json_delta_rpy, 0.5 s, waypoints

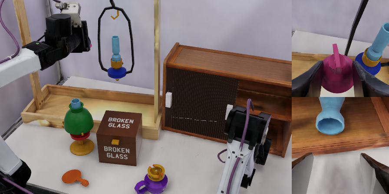R 453 -386 49, 98 -17 -14, -18 -98 -3, 62. L 416 242 399, 98 16 -10, 16 -98 7, 36. Camera -545 -301 884, 79 26 -55, 31 -95 0

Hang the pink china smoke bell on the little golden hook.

{"left": {"position": {"x": 33.4, "y": -58.4, "z": 37.5}, "rotation": {"roll": 4.4, "pitch": 2.8, "yaw": -9.1}, "grip": 0.29}}
